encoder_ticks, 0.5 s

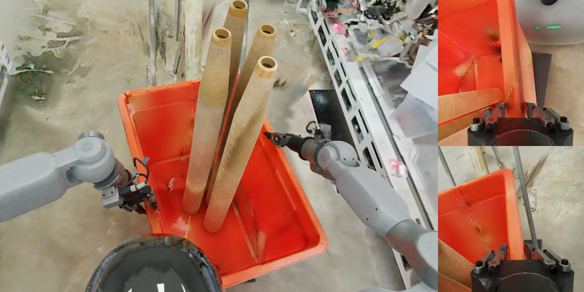R joints -129 -21 83 84 114 -24 -8, 660 -365 472, 70 37 -61, 19 -92 -33, 29. L joints 146 43 -117 -109 -5 -19 67, 399 21 469, -3 -41 -91, -16 90 -41, 31. Camera -1 -2 1426, 53 -16 -83, -9 -99 14
576,1809,2987,2999,3343,1771,1961,29,3713,2539,718,810,1986,1832,2812,31

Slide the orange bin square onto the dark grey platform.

581,1823,2989,3020,3350,1774,1988,0,3703,2540,730,832,1983,1786,2807,0
